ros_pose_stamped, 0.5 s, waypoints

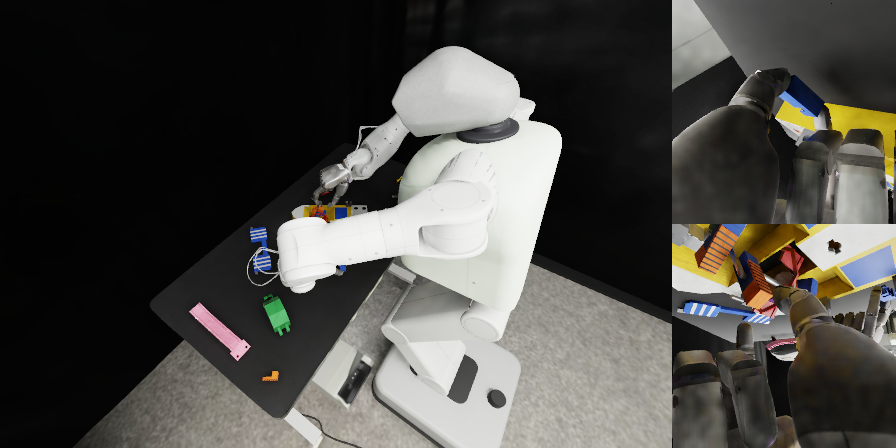R 481 -43 112, 16 40 -90, -79 -49 -36, 34, tips -48 -74 198, -45 -118 199, -24 -79 96, -4 -83 91, 16 -88 80. L 297 131 35, -40 -34 -85, 66 -75 -1, 37, tips -46 72 198, -46 119 198, -25 76 100, -5 79 94, 14 83 85. Camera -22 656 935, 36 -57 -74, -84 -54 0
right_pose: {position: {x: 0.4806, y: -0.0435, z: 0.1116}, orientation: {x: -0.864, y: 0.453, z: 0.025, w: 0.219}}
right_gripper: {position: 0.0344}
right_thumb: {thumb_x: -0.0478, thumb_y: -0.0741, thumb_z: 0.1981}
right_index: {index_x: -0.0452, index_y: -0.1178, index_z: 0.1987}
right_middle: {middle_x: -0.0239, middle_y: -0.0786, middle_z: 0.0961}
right_ring: {ring_x: -0.0043, ring_y: -0.0827, ring_z: 0.0905}
right_little: {little_x: 0.0164, little_y: -0.0881, little_z: 0.0797}
left_pose: {position: {x: 0.2972, y: 0.1311, z: 0.0348}, orientation: {x: 0.901, y: 0.340, z: -0.255, w: 0.092}}
left_gripper: {position: 0.0370}
left_thumb: {thumb_x: -0.0461, thumb_y: 0.0719, thumb_z: 0.1981}
left_index: {index_x: -0.0458, index_y: 0.1189, index_z: 0.1984}
left_middle: {middle_x: -0.0249, middle_y: 0.0765, middle_z: 0.0995}
left_ring: {ring_x: -0.0047, ring_y: 0.0787, ring_z: 0.0942}
left_little: {little_x: 0.0141, little_y: 0.0825, little_z: 0.0846}

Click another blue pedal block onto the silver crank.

right_pose: {position: {x: 0.4807, y: -0.0432, z: 0.1119}, orientation: {x: -0.864, y: 0.453, z: 0.025, w: 0.219}}
right_gripper: {position: 0.0368}
right_thumb: {thumb_x: -0.0477, thumb_y: -0.0742, thumb_z: 0.1980}
right_index: {index_x: -0.0451, index_y: -0.1175, index_z: 0.1986}
right_ring: {ring_x: -0.0043, ring_y: -0.0825, ring_z: 0.0907}
right_little: {little_x: 0.0163, little_y: -0.0882, little_z: 0.0796}
left_pose: {position: {x: 0.3024, y: 0.1288, z: 0.0449}, orientation: {x: 0.893, y: 0.352, z: -0.258, w: 0.108}}
left_gripper: {position: 0.0222}
left_thumb: {thumb_x: -0.0462, thumb_y: 0.0717, thumb_z: 0.1981}
left_ring: {ring_x: -0.0048, ring_y: 0.0787, ring_z: 0.0941}
